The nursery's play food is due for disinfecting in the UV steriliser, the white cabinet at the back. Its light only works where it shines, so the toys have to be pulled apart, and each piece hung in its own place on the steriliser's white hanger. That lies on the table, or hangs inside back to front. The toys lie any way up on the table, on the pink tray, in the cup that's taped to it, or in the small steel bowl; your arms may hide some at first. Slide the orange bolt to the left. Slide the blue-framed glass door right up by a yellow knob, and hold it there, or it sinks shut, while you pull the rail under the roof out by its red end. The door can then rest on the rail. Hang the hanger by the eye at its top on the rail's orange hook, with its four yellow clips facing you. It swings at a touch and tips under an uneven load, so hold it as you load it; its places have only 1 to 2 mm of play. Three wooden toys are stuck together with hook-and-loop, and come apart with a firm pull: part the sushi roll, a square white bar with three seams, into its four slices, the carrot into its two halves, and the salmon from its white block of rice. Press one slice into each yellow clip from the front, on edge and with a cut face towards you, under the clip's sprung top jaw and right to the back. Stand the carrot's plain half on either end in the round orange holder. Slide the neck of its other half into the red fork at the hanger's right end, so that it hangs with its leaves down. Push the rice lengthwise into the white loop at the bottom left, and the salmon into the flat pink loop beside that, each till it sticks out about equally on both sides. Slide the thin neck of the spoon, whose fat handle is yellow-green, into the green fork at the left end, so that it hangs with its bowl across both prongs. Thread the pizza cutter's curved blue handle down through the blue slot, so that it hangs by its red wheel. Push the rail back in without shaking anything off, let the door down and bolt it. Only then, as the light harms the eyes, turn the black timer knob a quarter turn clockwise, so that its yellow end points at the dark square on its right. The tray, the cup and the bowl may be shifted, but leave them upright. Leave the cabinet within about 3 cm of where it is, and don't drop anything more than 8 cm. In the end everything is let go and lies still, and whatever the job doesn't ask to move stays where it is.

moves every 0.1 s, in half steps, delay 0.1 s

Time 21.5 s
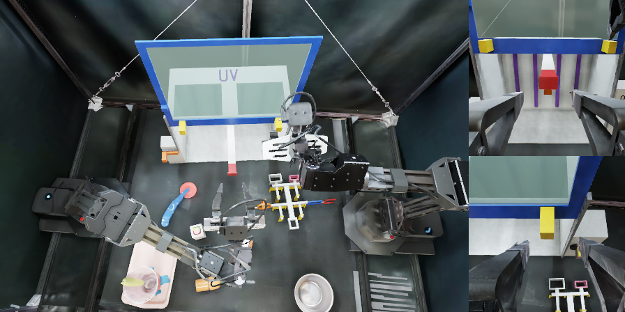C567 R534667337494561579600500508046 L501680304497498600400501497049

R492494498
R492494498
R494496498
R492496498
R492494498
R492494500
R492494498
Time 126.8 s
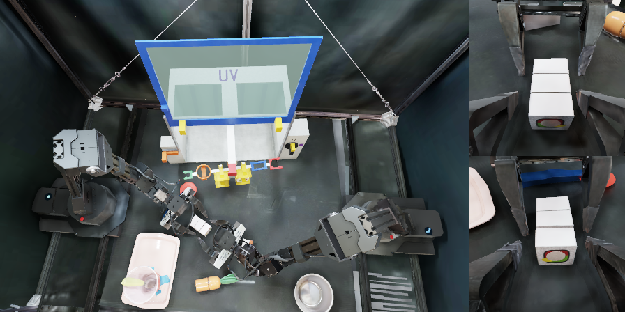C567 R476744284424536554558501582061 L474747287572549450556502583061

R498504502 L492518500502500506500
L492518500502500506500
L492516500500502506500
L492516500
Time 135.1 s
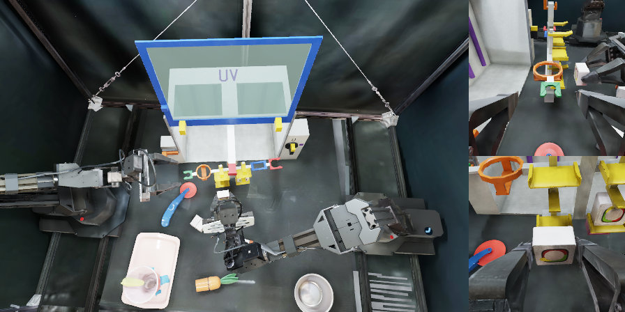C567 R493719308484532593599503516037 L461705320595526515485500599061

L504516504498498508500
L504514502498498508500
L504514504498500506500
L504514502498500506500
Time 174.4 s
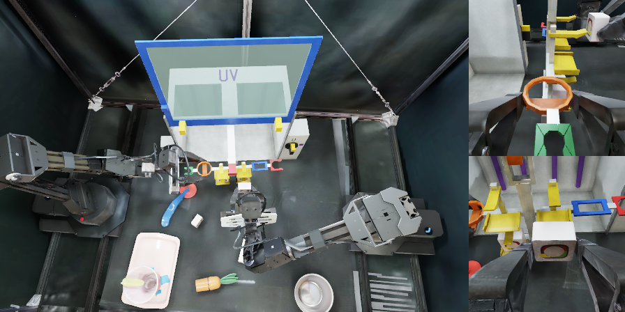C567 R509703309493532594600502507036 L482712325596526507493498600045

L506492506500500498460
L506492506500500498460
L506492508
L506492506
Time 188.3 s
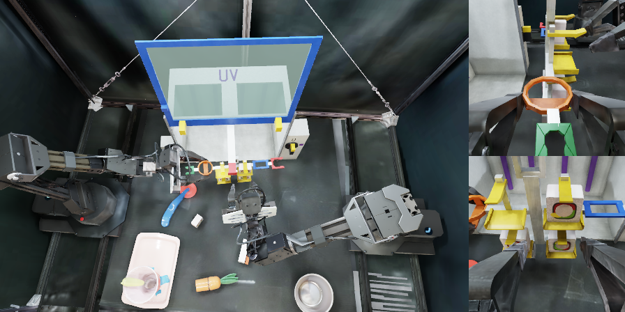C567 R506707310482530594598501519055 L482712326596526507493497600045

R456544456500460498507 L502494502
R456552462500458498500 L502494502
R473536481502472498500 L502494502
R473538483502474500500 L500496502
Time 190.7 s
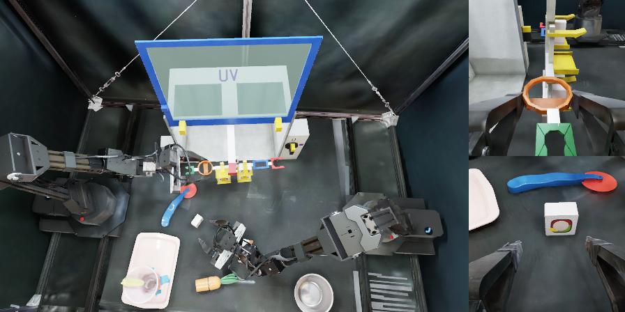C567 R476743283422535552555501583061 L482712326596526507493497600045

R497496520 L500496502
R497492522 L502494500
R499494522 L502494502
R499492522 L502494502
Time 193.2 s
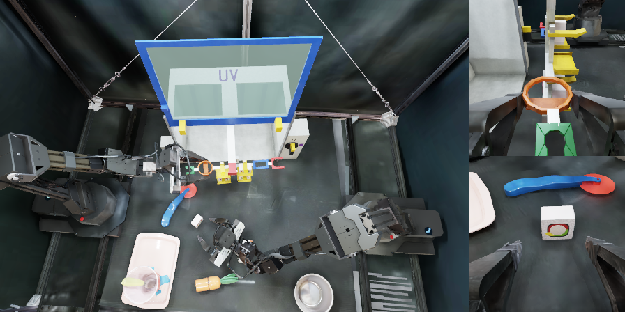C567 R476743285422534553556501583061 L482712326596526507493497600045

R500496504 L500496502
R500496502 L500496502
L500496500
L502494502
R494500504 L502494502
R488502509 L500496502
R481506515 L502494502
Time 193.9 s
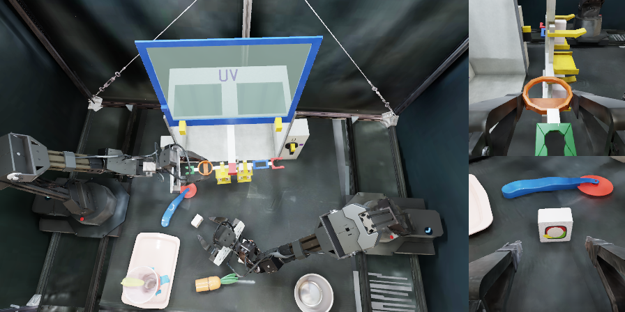C567 R475742286422533553557502582061 L482712326596526507493497600045

R477512515 L502492502
R479514515 L502494502
R483514511 L502494502
R486510505
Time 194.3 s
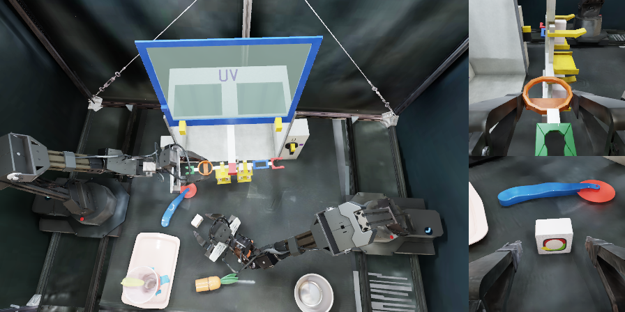C567 R472743289422533553557503582061 L482712326596526507493497600045

R488510505 L500496502
R488510505 L502494502
R486510507 L502494502
R486512509502500498500 L500496502
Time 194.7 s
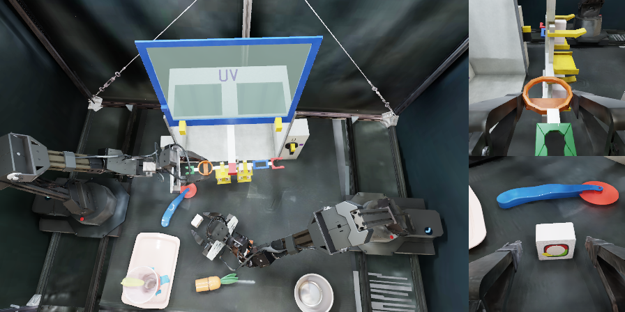C567 R470744290422533553557503582061 L482712326596526507493497600045

R490508504 L502494502
R494508500 L502494502
R496506498 L502494502
R500508498
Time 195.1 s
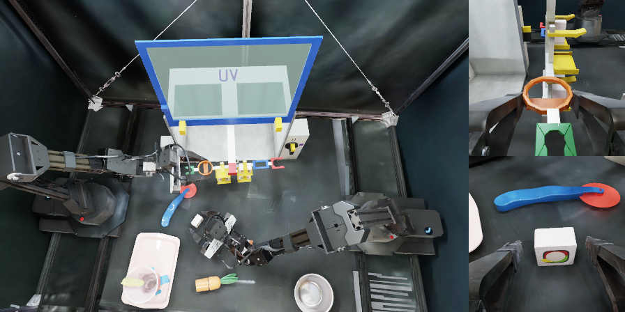C567 R469745291422533554557502582061 L482712326596526507493497600045

R500506498 L500496502
R500506498 L502494502
R500506498 L500496502
R500506498 L500496502
R500506498 L502494500
R498504498 L500496500
R500504498 L500496502
L502494502
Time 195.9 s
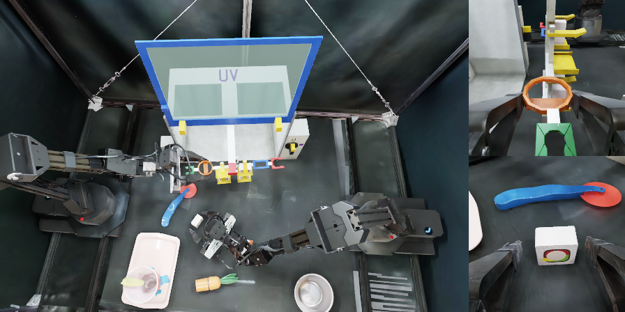C567 R469745291422533554557501582061 L482712326596526507493497600045

L502494502
L500496502
L500496502
L500496502
L500494502
L500496502
L500496502
L500496500
L500496502
L500496502
L502494502
L502494502
L500496502
L500496502
L500496502
R500500500500500500460 L500496500
R500500498500500500460 L500496502
R500500500500500500460
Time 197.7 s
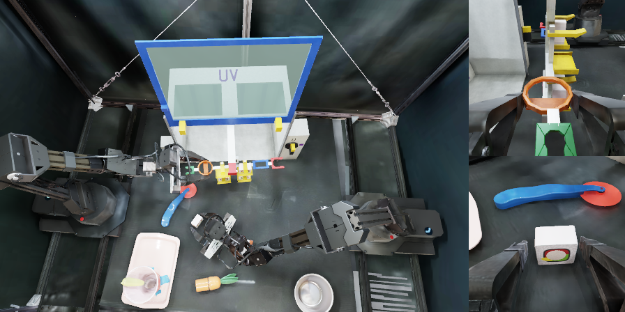C567 R469745291422533554557501582037 L482712326596526507493497600045

R500500500500500500464 L500496502
R500500502500500500464 L500496500
R500500500500500500464 L502494502
L500494502
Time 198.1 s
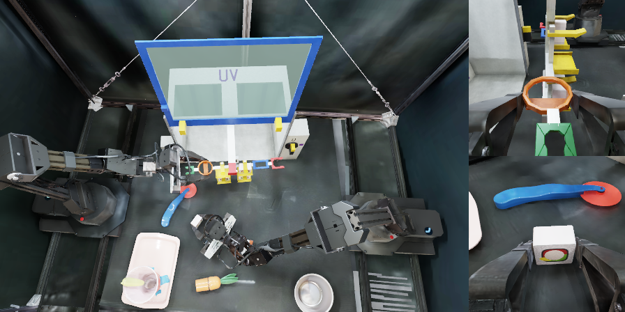C567 R469745291422533554557501582037 L482712326596526507493497600045

L502494502
R500492500 L500496502
R500480502 L500496502
R508452504500506502490 L502494502
R516424507500510502490 L500496502
R533396512500524504490 L500496502
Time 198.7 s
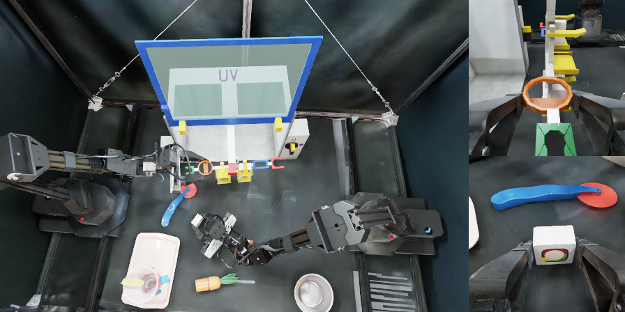C567 R470742293425534556559499580037 L482712326596526507493497600045

R549388514500534506490 L502496502
R559392513498540506490 L500496502
R559398513498544506490 L502496500
R553406515498546506490 L500496502
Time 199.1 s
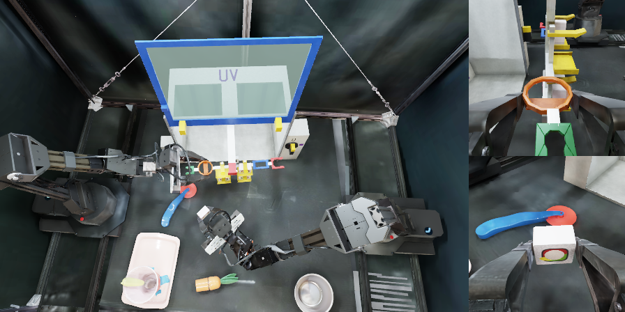C567 R479726297439532572576498565037 L482712326596526507493497600045

R545408516498546508490 L500496502
R541414516498546508490 L500496502
R539418516500546508490 L502494502
R537426518500544506490 L500496500
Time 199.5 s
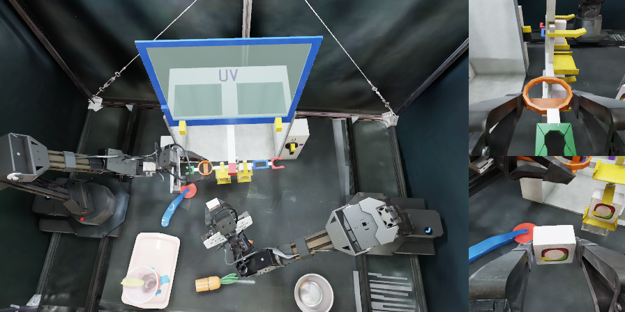C567 R486714301462531587591499541037 L482712326596526507493497600045

R537434520500544506490 L500496500
R531448525500540504490 L500496502
R530462531500538504490 L502494500
R518478533502526502490 L502494502
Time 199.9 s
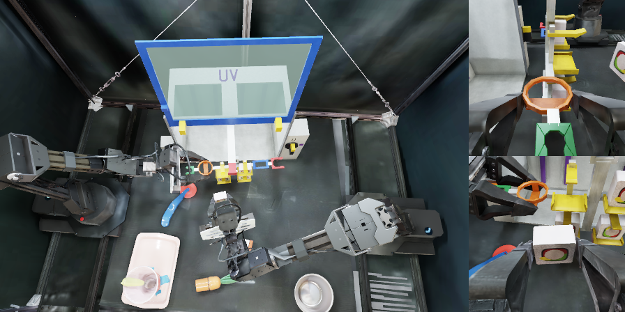C567 R492705305483530594598501518037 L482712326596526507493497600045

R509488528502516502490 L500496502
R501492522502508502490 L500496502
R499494514 L500496500
R498494508
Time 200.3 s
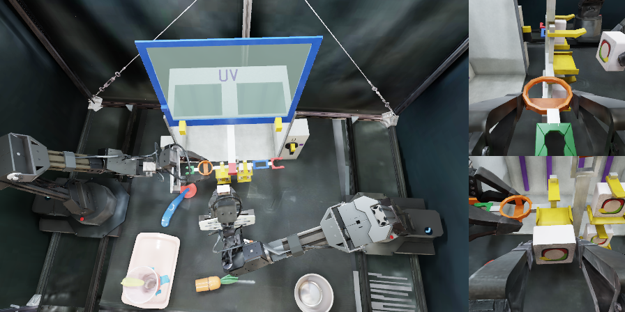C567 R493704309490529595599501510037 L482712326596526507493497600045

R498496506 L502496502
R498496506 L502494502
R498496504 L500496502
R498496502 L500496502
R496496502 L500496500
R498496502
L500496502
R498496502 L502496500
hold
L500496502
L502494502
L500496500
L500496502
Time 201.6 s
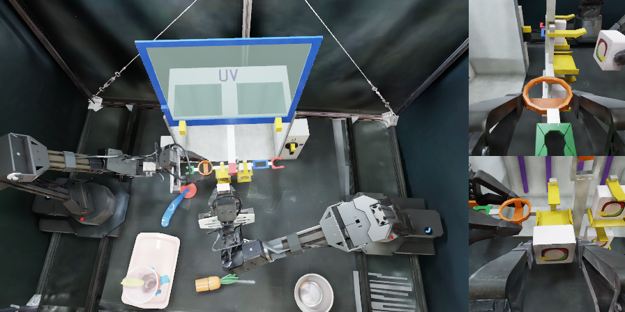C567 R493703309490528595599501510037 L482712326596526507493497600045

hold
L500496502
hold
L500496500
L502494502
L500496500
L500496500
L502494502
L500496500
hold
L500496500
hold
L502496500
R502500500 L502496502
R504500502500502498490
R506498504 L500496500
R508498506500504496490
R507498512 L500496500
R505498520
R503498526
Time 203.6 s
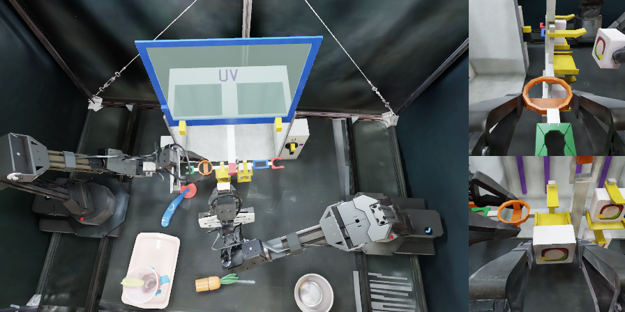C567 R494703310491528596600500509037 L482712326596526507493497600045

R501496528500504500490 L502496502
R501496528
R501494528
R501496528502502500490 L502496498
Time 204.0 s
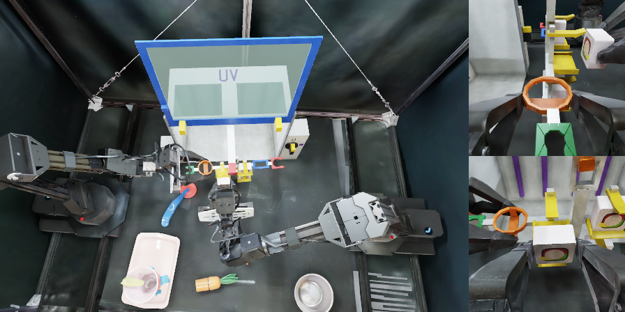C567 R493703315493528596600500508037 L482712326596526507493497600045

R504496532502504498490 L502496496
R506498532 L502496492500504498490
R506500534500504498490 L503498488502506500490
R506498536 L503498488502506500490
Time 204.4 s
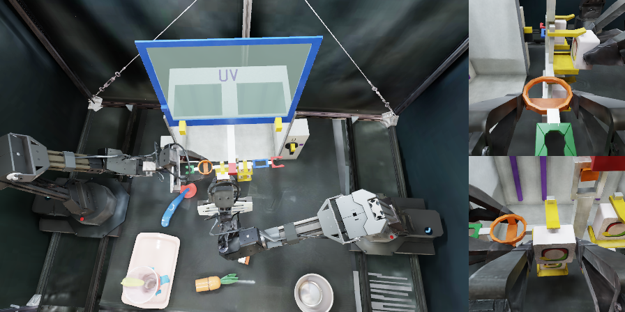C567 R493703318494528596600499507037 L482712327596525508493498600045

R506496542502506500490 L503498484502506500490
R506496548502506500490 L503498484502506500490
R509494552502508500490 L503498484502506500490
R511496552502508498490 L505498482502508500490
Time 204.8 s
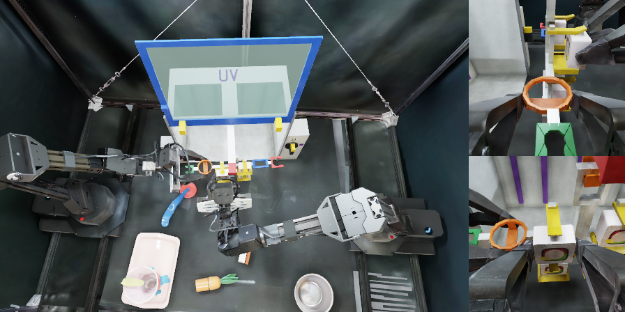C567 R493702323494527596600500506037 L482711327596525507493497600045

R510496540502506498490 L505498480502508500490
R512496539500508500490 L505500480502508500490
R514496539502508500490 L505498478502508500490
R512496539502508498490 L505498478502508498490
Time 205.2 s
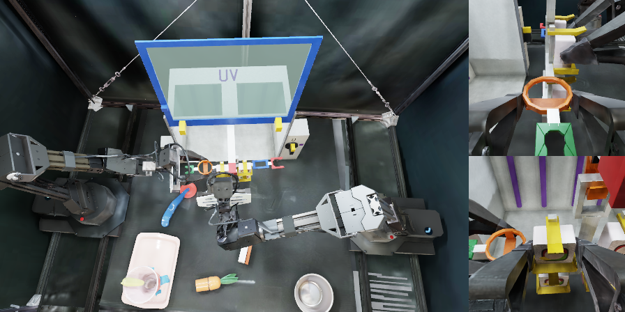C567 R493702324495527596600499506037 L482711326596525507493497600045

R512496537502508500490 L505498478502508498490
R514498535500508498490 L505498478502508500490
R512496533500508500490 L505498478502508500490
R511498527500506500490 L505500482502506500490
R509498520 L503498486500506498490
R507500516 L503500488500504500490
R506500510500502500490 L502500490500502500490
R506502506 L502500494
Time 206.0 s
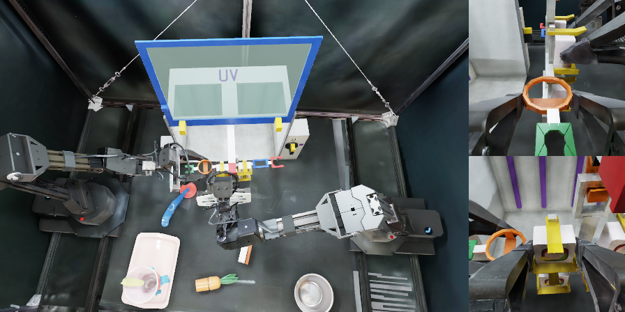C567 R493702324495527596600499506037 L482711327597525507493497600045

R504502500498500498490 L502500496500500500490
R504502498 L502500496
R504502498
R502502496
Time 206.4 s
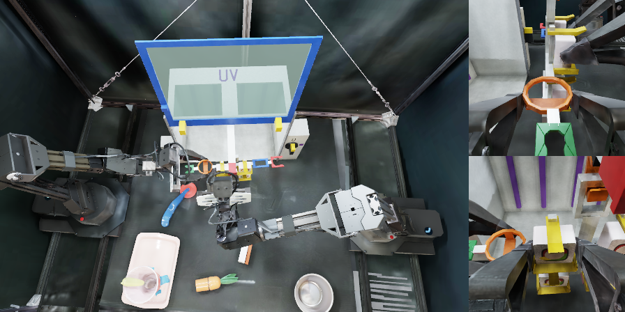C567 R493702324495527596600499506037 L482711327597525508493498600045

R504502498
R504502498
R504502500
R504502500
R504502500
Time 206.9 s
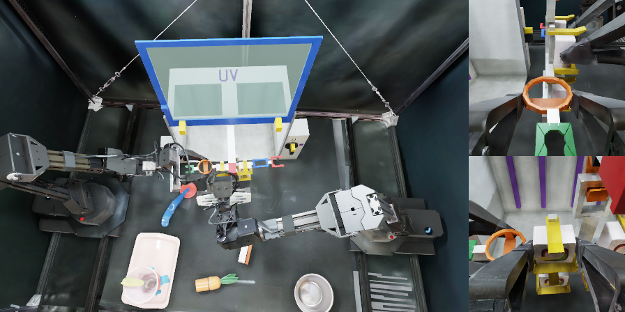C567 R493702324495527596600499506037 L482711326596525508493497600045

hold
R504502498
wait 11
R500500502500500500516
R500500500500500500516
R500500502500500500514
R498496502
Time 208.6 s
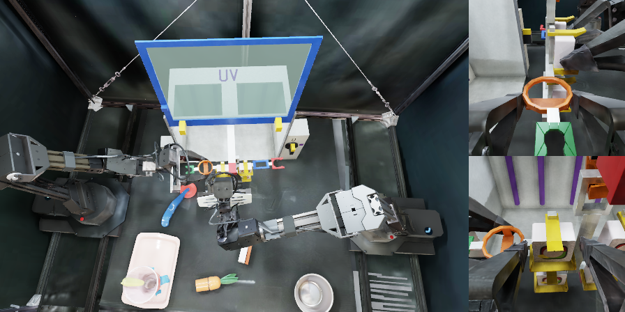C567 R493703324495528596600497506051 L483711326597524507493497600045

R496494498
R496494496
R499494472 L498502504
R500496454
R501504428498500504500
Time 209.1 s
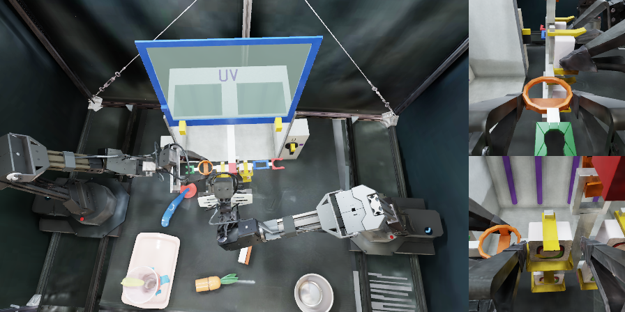C567 R494703323497528596600497504051 L483711326597525507494497600045

R502512410494502506500
R500514420494504506500 L498502502
R502522422490506504508
R504530424486508505508 L500498504
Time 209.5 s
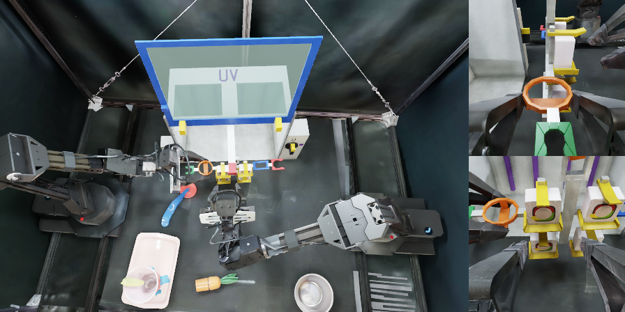C567 R496705309499533594600498502054 L482711326597525507494497600045

R508534418484508505505
R503526436488506505500 L500498504
R505528436488506505500
R507534432486510505500
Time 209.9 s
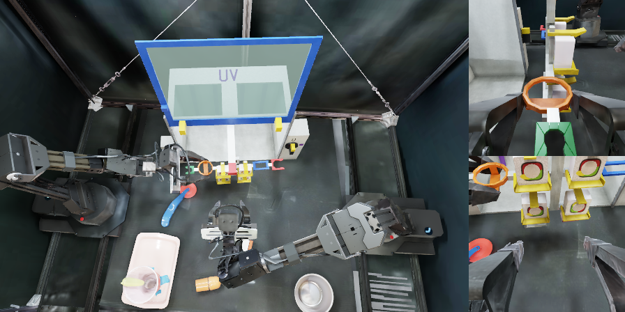C567 R499710298503541591600498497058 L482711326597525507494497600045

R510538421482512507500
R505530438488506505500
R505532438486506505500
R509540435484510505500
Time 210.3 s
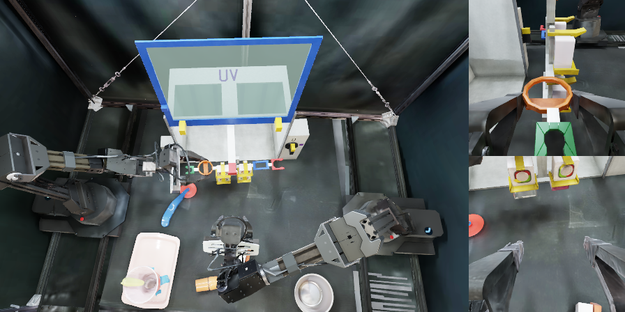C567 R501716288508550586600499492058 L482711326597525507494497600045

R512548425482512505500
R507536440486508505500
R507540442486508505500
R511548439484510505500
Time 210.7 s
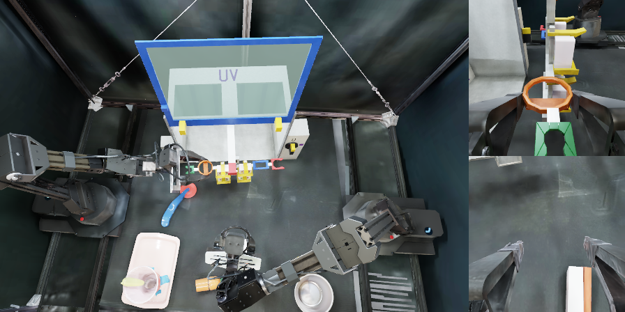C567 R504723278513559580599499485058 L482711326597525507494497600045

R515552435482512505500
R509542445486508505500
R506538452488506505500
R506538460490506504500
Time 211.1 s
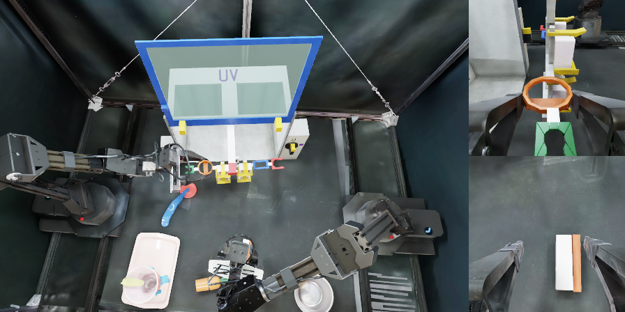C567 R507730270517566573598498479058 L482711326597525507493497600045

R506534464490504504500
R504530468492504502500
R505526474494504502500
R503524478
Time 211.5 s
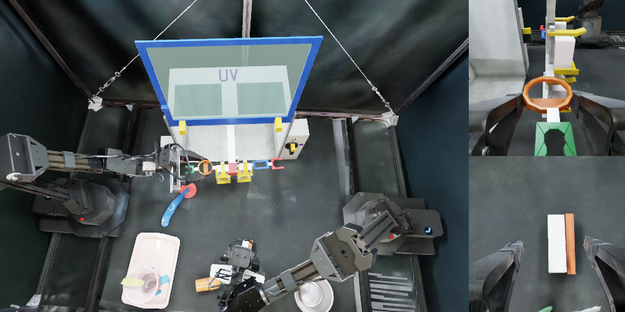C567 R509735266519570568597497476058 L482711326597525507493497600045

R501520480496502502500
R501518482
R501516482498500502500
R501516482498502504500
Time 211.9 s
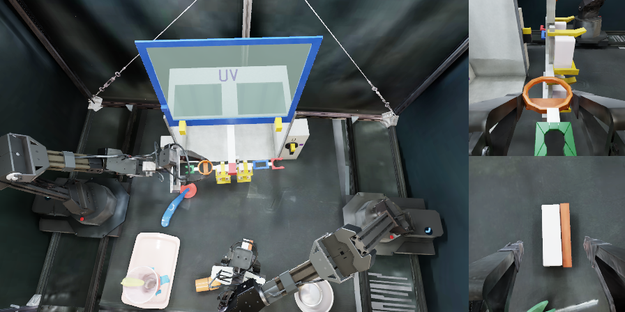C567 R509737264520572566597497474058 L482711326597525507493497600045

R503518484
R503514486
R502512490
R500510492
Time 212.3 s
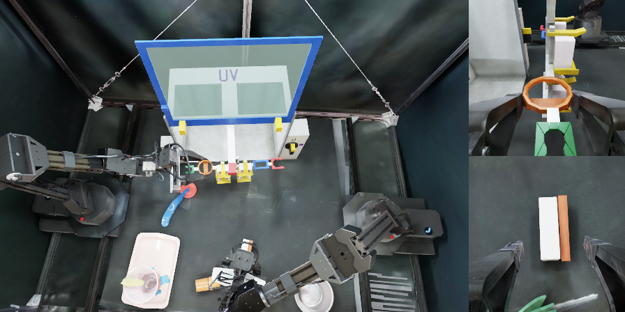C567 R510738263520573565596497474058 L482711326597525507493497600045

R500508492
R500506494
R500506494
R500506494
R500506492
R500506494
R500506492
R500506494
R500506494
R500506494
R500506494
R498504494
R500506494
R500506494
R500506494
R500506494
R500506494
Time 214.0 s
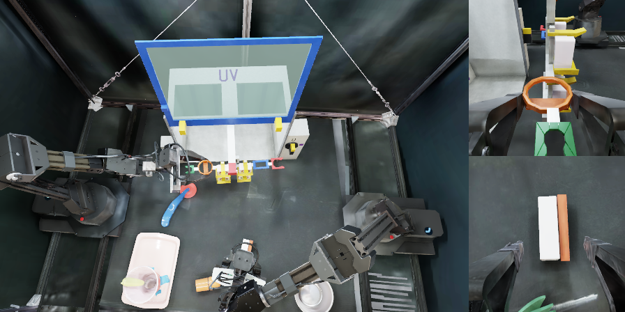C567 R510739262520573565596497473058 L482711326597525507493497600045

R500506496
R498502496
hold
hold
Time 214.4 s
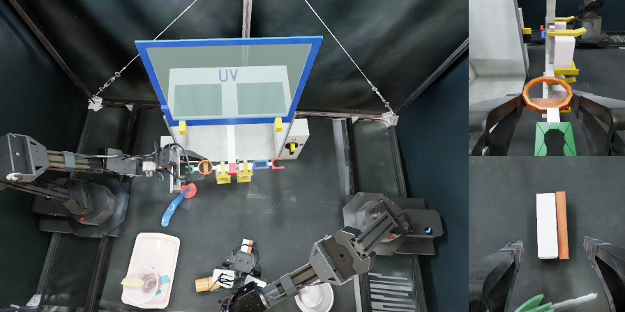C567 R510740262520573566596497474058 L482711326597525507493497600045

R496498498
R496498498
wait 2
R498504504
R502510508
R505520518
R509524522
R509522524498500498500
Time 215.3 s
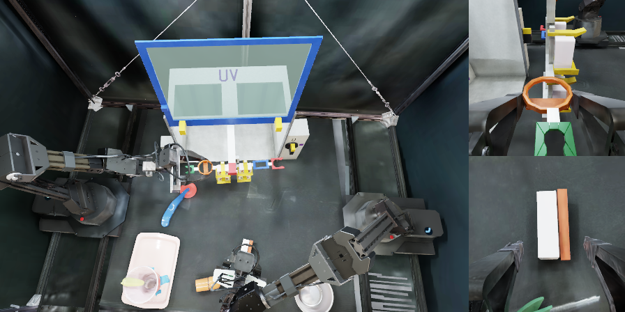C567 R510743263519573566597498475058 L482711326597525507493497600045

R505514522
R503508522
R503504518
R505506518
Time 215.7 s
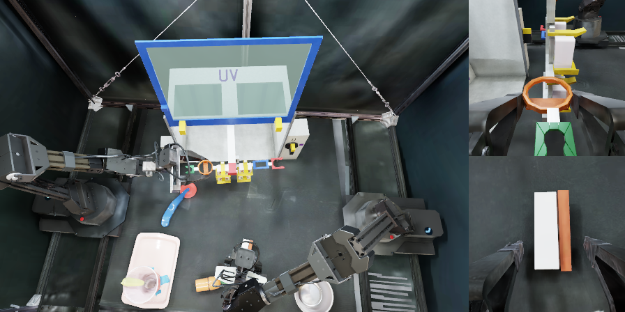C567 R511746265519573566597497475058 L482711326597525507493497600045

R505504518
R503500516
R499494514
R499492512
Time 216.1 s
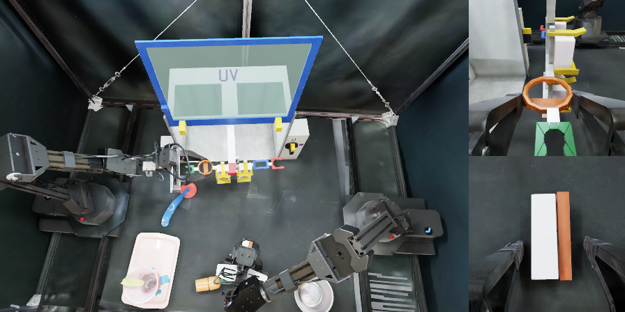C567 R512749266519573566597496475058 L482711326597525507493497600045

R501490512
R498490510
R498488508
R498488508
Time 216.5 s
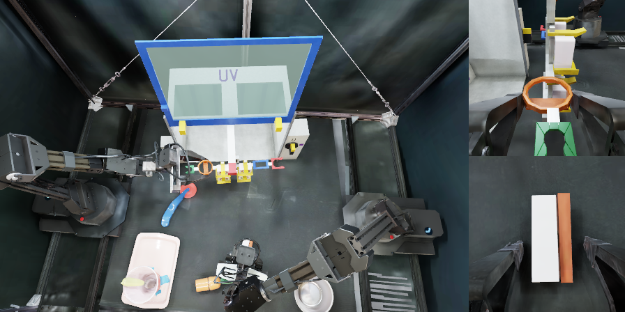C567 R512749267519573566597497475058 L482711326597525507493497600045

R498488508
R500490508
R498488508
R498490508
R498490508
R498488508
R498490508
R498490508
R498488508
R498488508
R498490508
R498488508
R498488508
R498488508
R498488508
R498488508
R498488508
R498488508
R498488508
R498488508
R500490508
R500492504
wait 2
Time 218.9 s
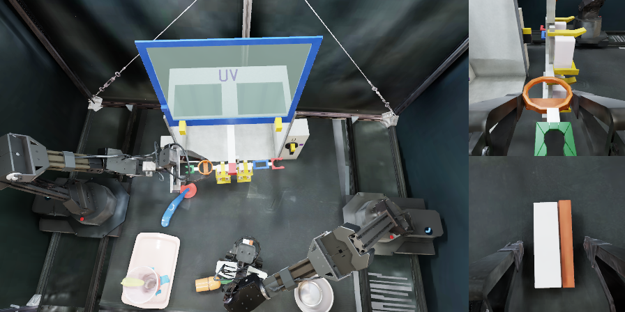C567 R512748268520573565597497474058 L482711326597525507493497600045

hold
R498496498500500500460 L500500500500498500518
R500498498500500500460 L500500500500498500518
R500498498500500500460 L500500498498500500516
